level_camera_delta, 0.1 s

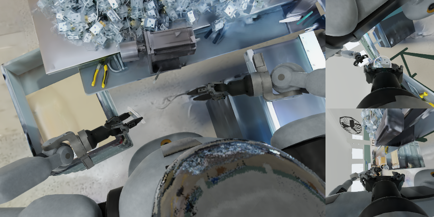R 90 797 181, -95 29 -12, 29 96 4, 101. L -92 901 134, 85 23 48, -43 82 37, 86. Camera 910, 0 98 17, 100 0 0

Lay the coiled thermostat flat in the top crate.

R512499501500500499501 L467534493475488506481
